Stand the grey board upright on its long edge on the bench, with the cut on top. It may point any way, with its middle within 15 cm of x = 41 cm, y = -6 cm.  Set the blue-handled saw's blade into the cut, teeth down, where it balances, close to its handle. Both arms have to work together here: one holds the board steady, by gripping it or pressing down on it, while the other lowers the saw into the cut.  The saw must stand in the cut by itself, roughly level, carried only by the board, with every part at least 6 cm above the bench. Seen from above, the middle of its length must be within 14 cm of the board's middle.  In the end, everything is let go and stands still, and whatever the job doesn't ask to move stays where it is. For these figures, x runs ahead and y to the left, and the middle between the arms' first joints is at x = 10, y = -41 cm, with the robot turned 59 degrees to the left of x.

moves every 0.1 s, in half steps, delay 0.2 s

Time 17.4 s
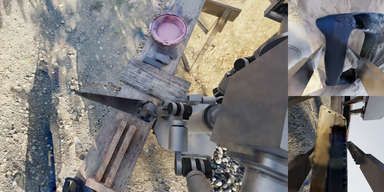C574 R553736311402519506481402502046e637673346 L505732285465594505420468550040e540668217

R504488515491508502490 L481490502502508512490e527508496
R501478507483506504490 L483490504501506514490
R499474508480504504490 L481488505501508514490
R499470508481504505490e492508540 L479488506501508514490
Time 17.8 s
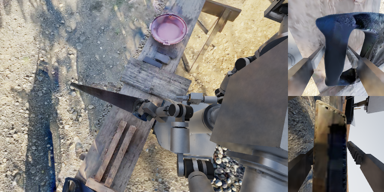C574 R555735314402519511482402508046e638673348 L500730286456590509427459554040e542669216

R499482506488502504490 L487494503501504507490e516504497
R497482505488502504490 L487492503501504507490e522504498
R497474505484504505490 L485488504502506512490
R498472507482504507490 L484488505501508514490
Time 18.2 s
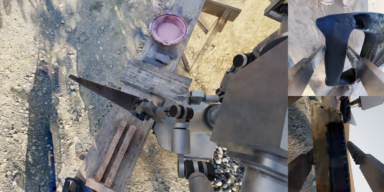C574 R556731315402518510484403517045e637675354 L496728286450586511432453557040e543670215

R498470507481504508490 L481488505501508514490
R497478505485504504490 L487492503500506510490
R496468508479506509490 L478482508500510516490e509506492
R496454514467508517490 L465472513502514524490e510508487
